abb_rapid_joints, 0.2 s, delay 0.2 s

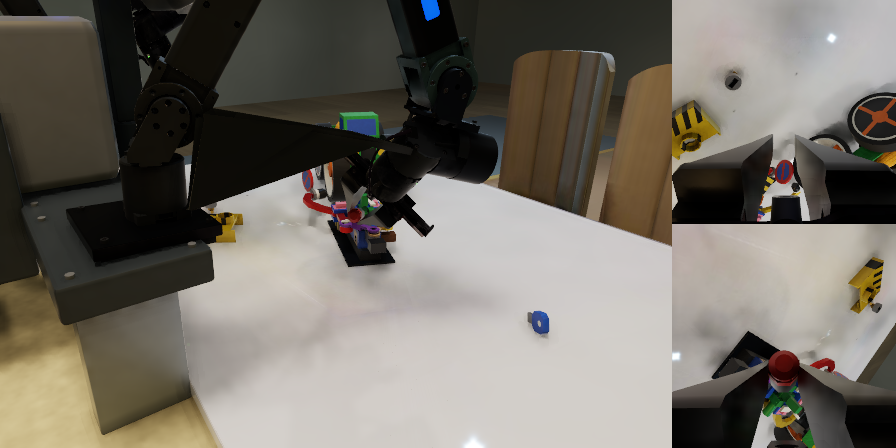R joints -20 120 55 -37 -43 -46, 281 -230 131, 6 71 -70, -36 67 65, 20. L joints 10 64 29 -28 5 68, 248 277 224, 42 0 -91, 79 48 37, 18. Camera -146 -737 383, 56 74 -37, 79 -61 0
T_ROB_R: MoveAbsJ [-19.6,120.0,54.5,-37.2,-42.7,-45.9], vmax, fine, tool0;
T_ROB_R: g_MoveTo 19.7;
T_ROB_L: MoveAbsJ [9.8,63.8,29.2,-28.1,5.5,68.2], vmax, fine, tool0;
T_ROB_L: g_MoveTo 17.5;

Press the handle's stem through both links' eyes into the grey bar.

T_ROB_R: MoveAbsJ [-17.1,123.1,62.3,-43.5,-41.8,-26.6], vmax, fine, tool0;
T_ROB_R: g_MoveTo 8.5;
T_ROB_L: g_MoveTo 16.6;
